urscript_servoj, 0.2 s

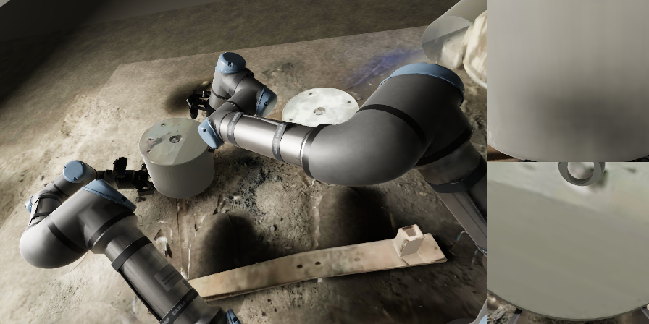R joints -53 -135 -62 -53 112 -45, 705 177 166, 3 49 -87, 100 -8 -1, 88. L joints -54 -155 -47 -127 43 156, 715 409 36, -5 -94 -34, -100 6 0, 56. Camera -2 0 848, 65 9 -76, -15 -96 -24
servoj([-0.9301, -2.3539, -1.0840, -0.9298, 1.9550, -0.7938]) # right
rq_move(0) # right
servoj([-0.9477, -2.7030, -0.8206, -2.2222, 0.7489, 2.7266]) # left
rq_move(92) # left

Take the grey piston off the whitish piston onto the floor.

servoj([-0.9269, -2.3585, -1.0887, -0.9127, 1.9597, -0.7933]) # right
servoj([-0.9479, -2.7101, -0.8238, -2.2189, 0.7523, 2.7280]) # left
rq_move(93) # left
